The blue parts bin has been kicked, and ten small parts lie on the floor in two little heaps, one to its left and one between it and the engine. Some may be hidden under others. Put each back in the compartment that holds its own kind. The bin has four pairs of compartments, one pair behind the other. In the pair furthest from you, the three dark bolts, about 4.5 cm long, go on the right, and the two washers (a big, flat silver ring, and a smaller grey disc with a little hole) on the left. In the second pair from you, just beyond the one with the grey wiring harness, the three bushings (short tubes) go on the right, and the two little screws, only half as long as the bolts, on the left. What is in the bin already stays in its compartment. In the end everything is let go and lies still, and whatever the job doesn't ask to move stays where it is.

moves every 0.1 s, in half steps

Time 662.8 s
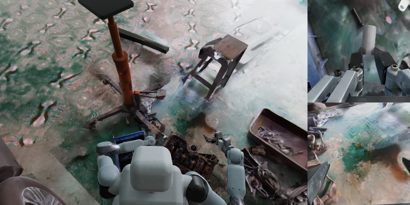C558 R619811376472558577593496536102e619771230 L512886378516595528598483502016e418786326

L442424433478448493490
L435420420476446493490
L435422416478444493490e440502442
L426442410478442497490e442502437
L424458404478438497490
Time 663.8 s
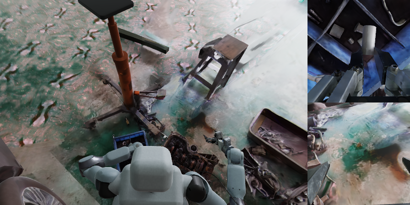C558 R619811376472558577593496536102e619771230 L477881340502600501551497586016e396787300

L474610476492480506490
L492584493496488502490
L492564493496492502490
L498534502498496502514e519522481
L500518500498498500511e513516483
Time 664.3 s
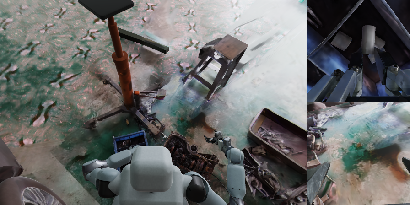C558 R619811376472558577593496536102e619771230 L475897338500600499544501590021e400793295

L502506500500498498509
hold
hold
hold
hold
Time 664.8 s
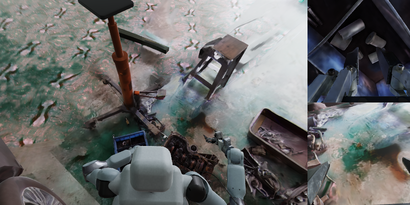C558 R619811376472558577593496536102e619771230 L475898338501600499544501590026e400793294

hold
hold
L500476502500502500500
L500452504502504500500
L513416521508512500500
L526394530510518499500
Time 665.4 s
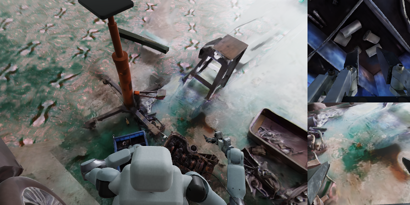C558 R619811376472558577593496536102e619771230 L475887340500600501548499588026e399791297

L547402553514526497500
L558420571516532499500e525494557
L573452588520538501500
L584476603522540501500
L579512605520540507500
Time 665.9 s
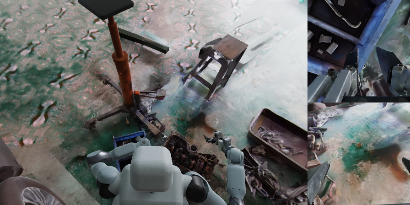C558 R619811376472558577593496536102e619771230 L492873361503598517573486567026e407790311

L575530610523538509500
L568552600521538509500
L560566597519536511500
L543572580515528511500
L532572564513522511500
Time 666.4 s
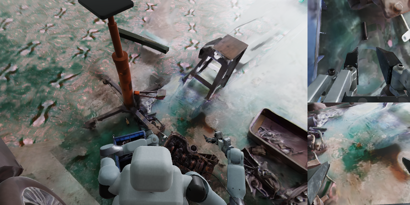C558 R619811376472558577593496536102e619771230 L510885386505594533591481538026e425791323

L511560541509514509500
L503548522504510506500
L497526510502504504500
L498510502
hold
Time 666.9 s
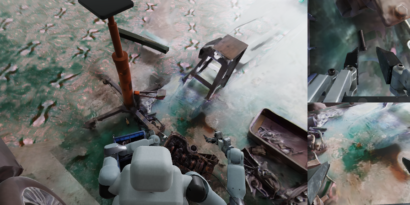C558 R619811376472558577593496536102e619771230 L511892390504593536593483532026e431792324

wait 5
L500530508
L501560516
L495574514
L491570513
L493550508
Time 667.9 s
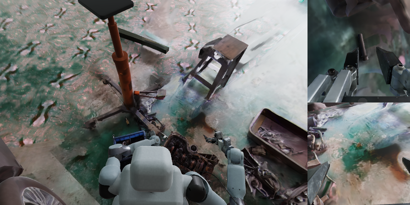C558 R619811376472558577593496536102e619771230 L512905394504593537593483532026e437794324

L492536504
L496522502
L498514500
L500508498500502500475
L500504496500502500475
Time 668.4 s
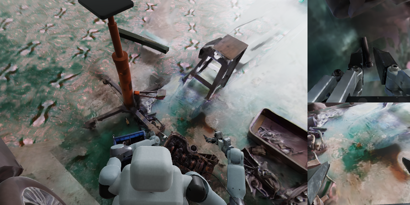C558 R619811376472558577593496536102e619771230 L512909395504593537593483532012e440795324

L500502494498500500484
L500502494498500500495
L500502496498500500495
L500502496500500500495
L500488494
L499474490
L501444488
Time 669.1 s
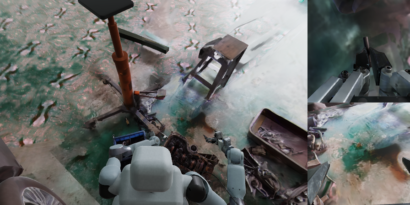C558 R619811376472558577593496536102e619771230 L511907393503593536593485532006e438795324

L503422486
L509406487
L511404485e459496492
L510438493e477502489
L510476497
